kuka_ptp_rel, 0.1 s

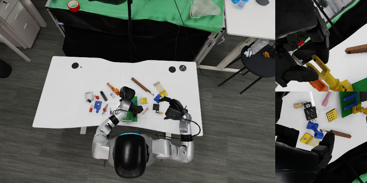R joints 15 -49 -19 -23 7 10 35, 223 -183 180, -10 71 -70, 97 23 9, 93, tips -4 29 133, -7 141 128, -42 45 65. L joints -30 11 -46 9 95 27 -29, 347 42 102, 33 42 -85, -84 54 -6, 19, tips 15 -71 125, 13 -98 130, -36 -43 60. Camera -3 -33 1091, 36 0 -93, -2 -100 0

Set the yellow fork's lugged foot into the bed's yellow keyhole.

R: GRIP(96.8)
L: PTP_REL {A1 0.06, A2 -0.19, A3 -0.01, A4 0.57, A5 -0.10, A6 0.06, A7 0.60}
L: GRIP(0.0)
